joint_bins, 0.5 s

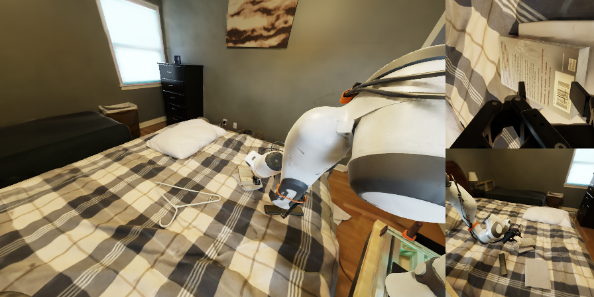R joints 50 58 -47 -130 -1 197 -25, 622 -68 107, 51 -44 -74, -60 44 -67, 54. Camera 262 488 641, 65 -56 -52, -63 -77 6

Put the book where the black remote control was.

128 128 128 130 127 126 127 157
